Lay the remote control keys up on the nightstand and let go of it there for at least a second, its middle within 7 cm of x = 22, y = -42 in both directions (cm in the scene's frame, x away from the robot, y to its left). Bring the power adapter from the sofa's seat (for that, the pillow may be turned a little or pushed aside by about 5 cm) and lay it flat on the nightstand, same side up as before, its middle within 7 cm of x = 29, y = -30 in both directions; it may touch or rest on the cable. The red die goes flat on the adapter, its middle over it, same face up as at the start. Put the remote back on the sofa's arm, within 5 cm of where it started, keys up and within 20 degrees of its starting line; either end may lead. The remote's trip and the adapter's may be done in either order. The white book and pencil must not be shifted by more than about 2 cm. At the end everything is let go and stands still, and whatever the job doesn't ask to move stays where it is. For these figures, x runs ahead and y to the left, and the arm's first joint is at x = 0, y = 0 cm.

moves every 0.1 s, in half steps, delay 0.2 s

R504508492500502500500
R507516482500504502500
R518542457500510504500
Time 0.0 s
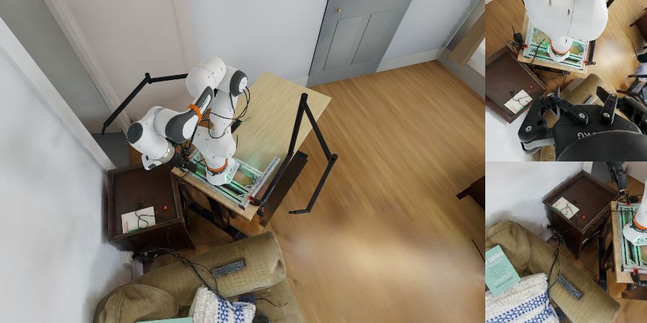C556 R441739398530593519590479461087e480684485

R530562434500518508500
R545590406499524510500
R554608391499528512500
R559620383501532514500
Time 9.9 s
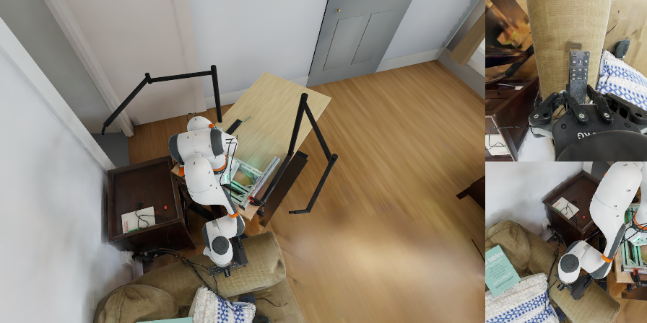C556 R475837318499600498531498405043e456691401

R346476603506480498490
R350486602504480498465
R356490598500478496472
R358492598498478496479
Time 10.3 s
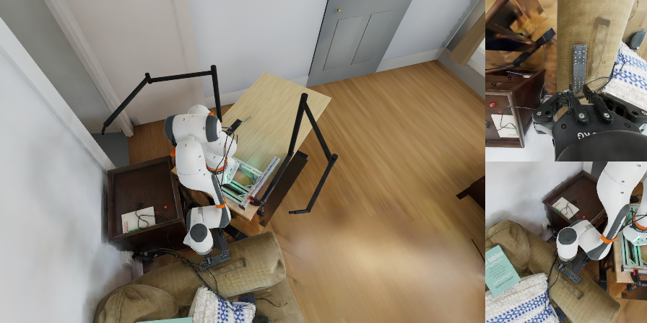C556 R451833332498600501538501407022e452684413

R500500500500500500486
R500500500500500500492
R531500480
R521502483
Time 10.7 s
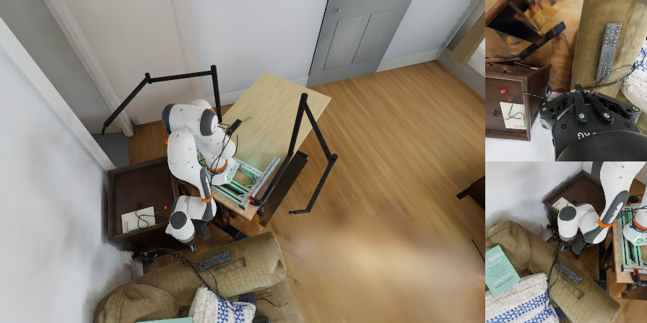C556 R438832342499600501541501409000e450681419

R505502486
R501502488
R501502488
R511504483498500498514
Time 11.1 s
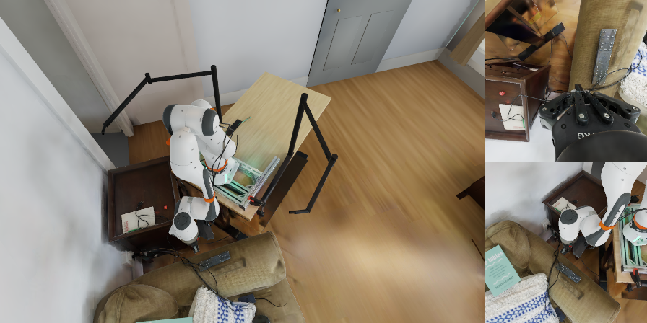C556 R440832341499600501542501409000e451681418

R521506475498500498511
R552514459494500496540
R579522444490500493534
R602542436488500491540
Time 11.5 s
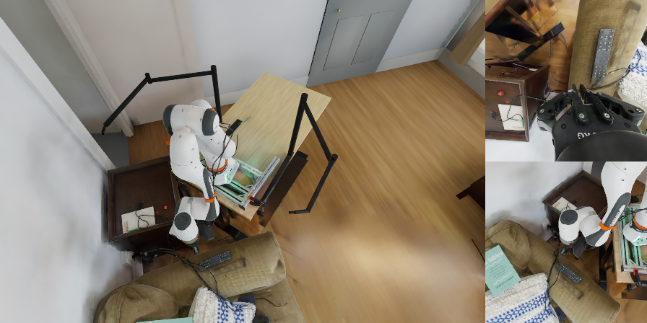C556 R442832339499600499541500409013e452682417

R612558432486502491540
R598568439488502491540
R579574448490502491535
R546564461494502494527
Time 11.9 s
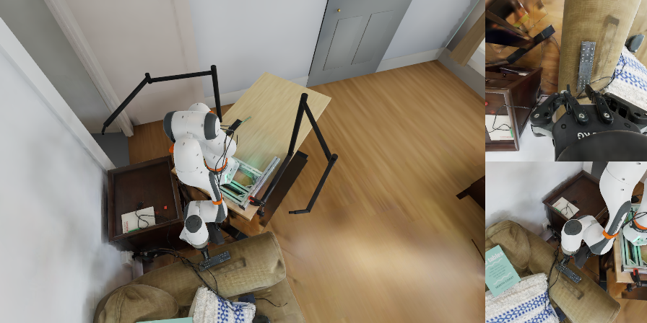C556 R458836331502600492541492409050e452685411

R526552467496502496518
R509534476498502498509
R503520482
R499512486
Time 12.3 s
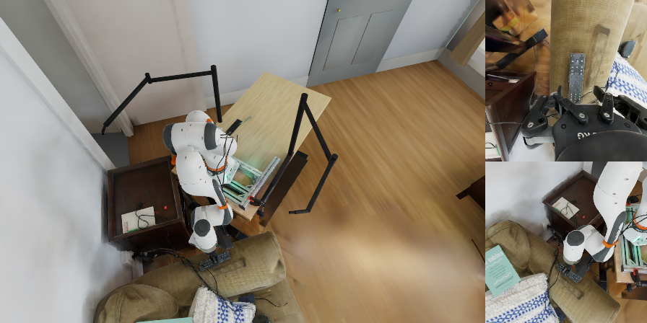C556 R464844328505599490540489409077e452689404

R499508488
R499508490
R500508492
R500506494
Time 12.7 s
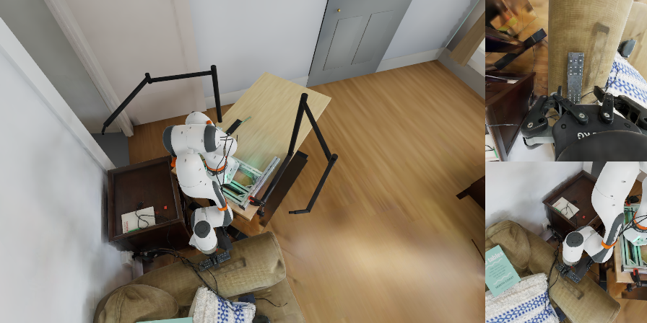C556 R464844326505599489540488409077e452691402

R500504496
hold
hold
hold
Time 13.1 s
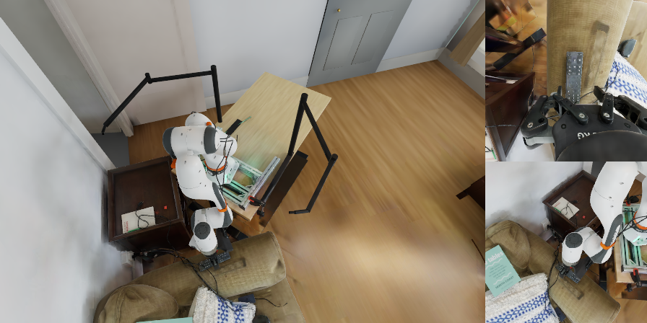C556 R464845326505599489540488409077e452691401

hold
R500510504
R500524506
R500538508
R500550508502500500500
R500550506
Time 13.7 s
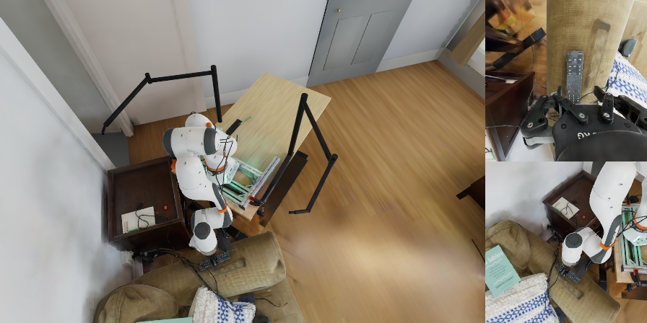C556 R464847326505599489540488409077e452693399

R502544500
R502530496
R500516496
R500506496500500500486
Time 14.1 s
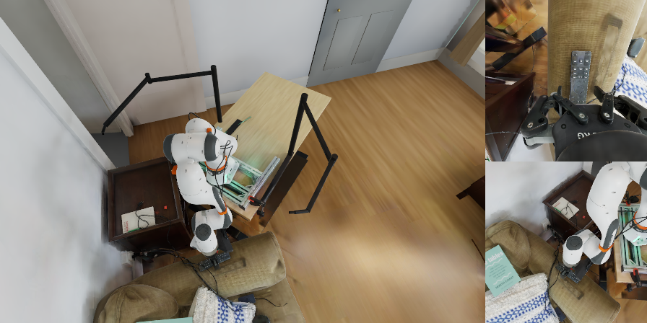C556 R464854327505599490540489409077e452696395

R500500498500500500486
R500498498500500500489
hold
hold
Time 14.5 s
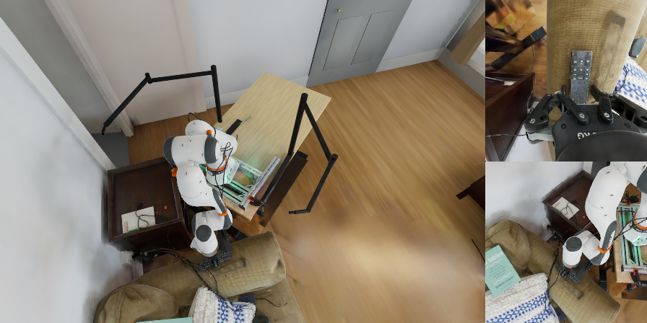C556 R464855327505599490540489409062e452697394

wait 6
R500500502500500500491
R500500502500500500491
R500500502500500500493
hold
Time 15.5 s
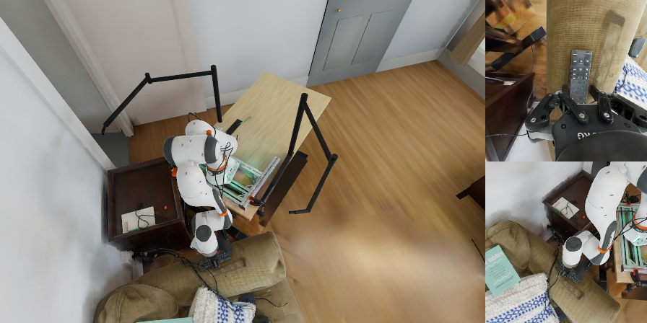C556 R464855326505599490540489409053e452697394

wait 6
R500500502500500500492
R500500502500500500492
R500500502500500500495
hold
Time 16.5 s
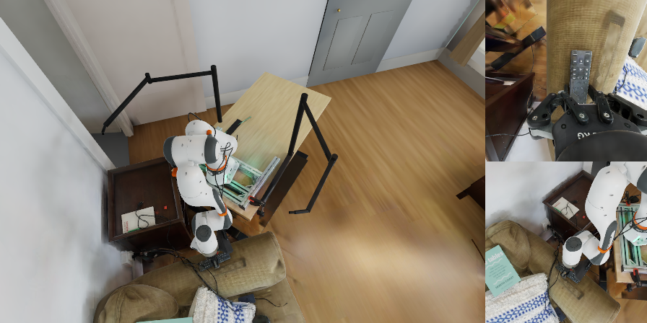C556 R464855326505599490540489409045e452697394

hold
hold
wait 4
R500498498500500500460
R500498498500500500460
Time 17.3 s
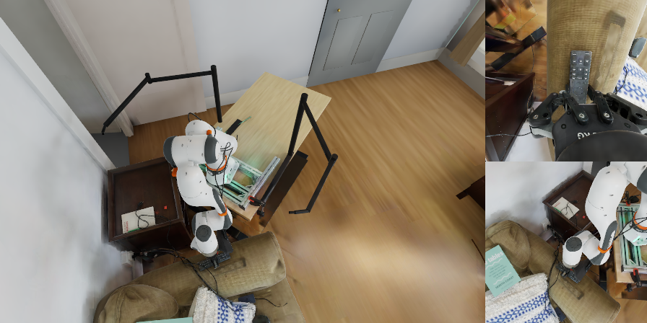C556 R464855327505599490540489409046e452697394

R500498498500500500460
R500498498500500500460
R500498498500500500460
hold
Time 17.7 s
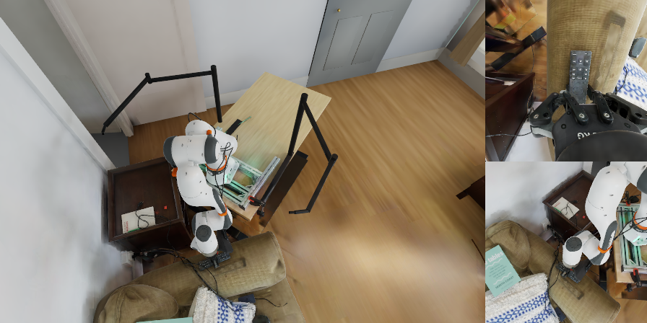C556 R464855327505599490540489409044e452697394

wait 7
R510494505
R522488509
R547482521
R570474534
R568454538504500502490
R556432537508498502490
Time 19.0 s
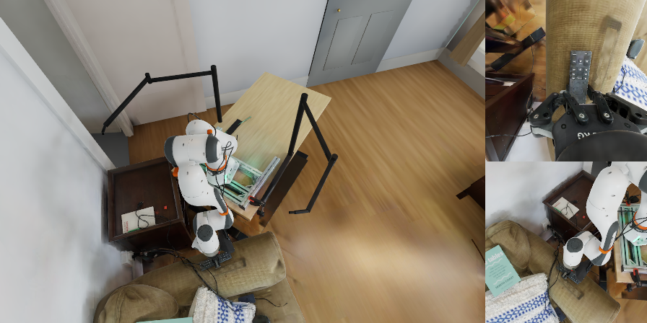C556 R468854327505599490540489409044e454695396

R514404535516498507490
R480382533522498509490
R431388544518494509490
R399404554512488505490
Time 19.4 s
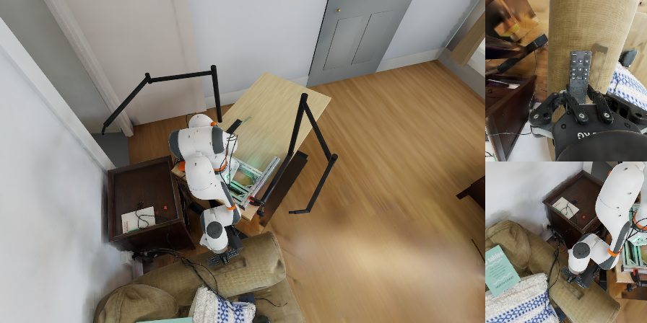C556 R475843330502600495541494409044e458689403

R364442574508486502490
R345472591506484500490
R338492603506482498490
R338498605504482498490
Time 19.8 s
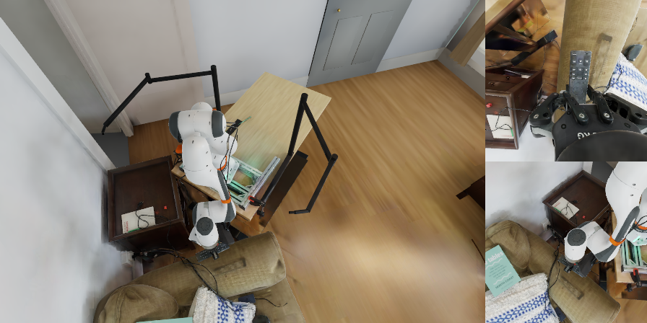C556 R457832336499600498545499411044e457682416

R344500605502482498490
R348500606500480498490
R356502610498480498490
R359504614496480498490
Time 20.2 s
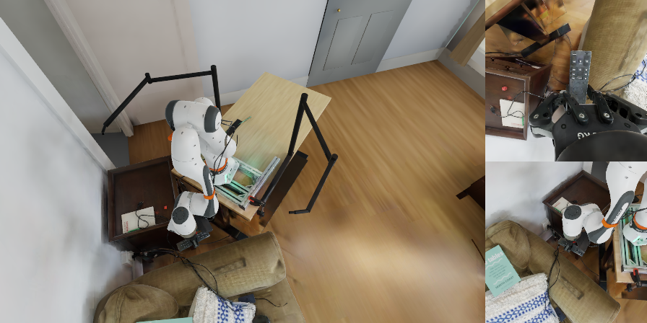C556 R432832351499600502552502414044e452679423

R365508621496482498490
R369510625496482498490
R374512629496480500490
R378516633496480500490
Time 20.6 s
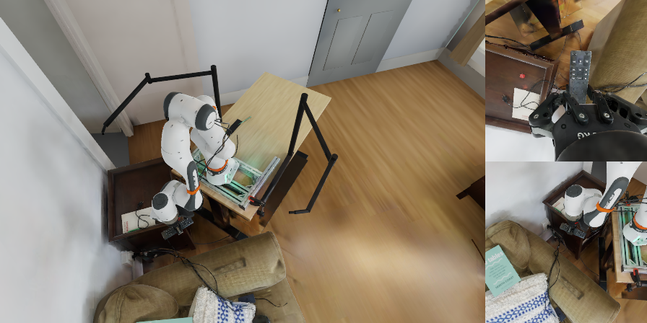C556 R410833369500600502558501419044e448678428

R386518640496480500490
R392522644496482500490
R397526646496482500490
R401532651496482500490
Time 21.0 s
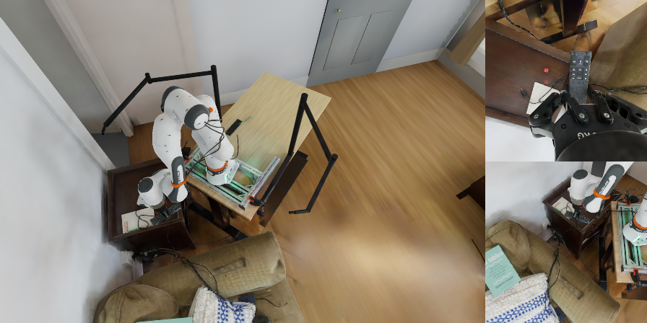C556 R391835389500600501565501424044e443678433

R403538653498482500490
R403540655498482500490
R401542655500480502490
R395542654500480502490
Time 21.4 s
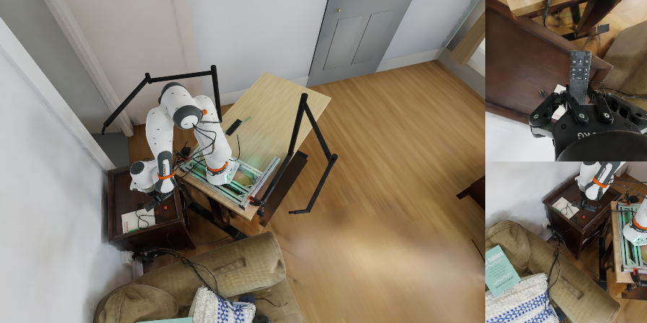C556 R377838412501600500570499429044e437680437

R393546654500480502490
R393550654500482500490
R400560641500482500490
R409572627500484500490
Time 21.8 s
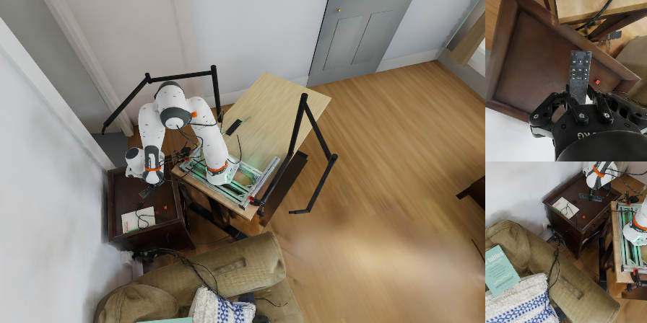C556 R363842436500600500576500435044e427683440

R422584604500484500490
R429594588498484500490
R440598571498486500490
R447598559498488500490
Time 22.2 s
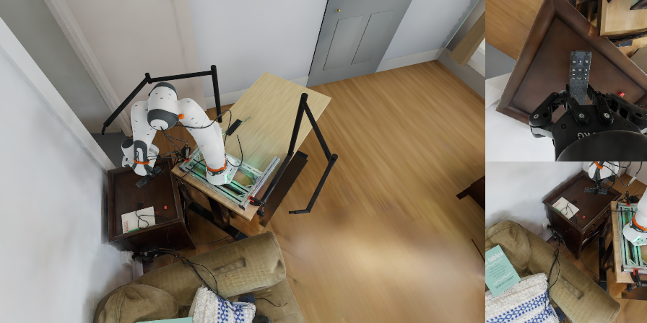C556 R352849455501600501580500440044e415690445

R460590540498490502490
R471582520498494502490
R480566507
R486552501
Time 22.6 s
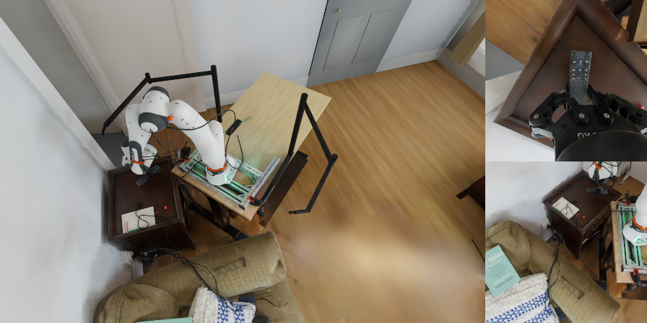C556 R347861462502600501582499443044e405699449

R488540501
R490534503
R490526505
R492522506
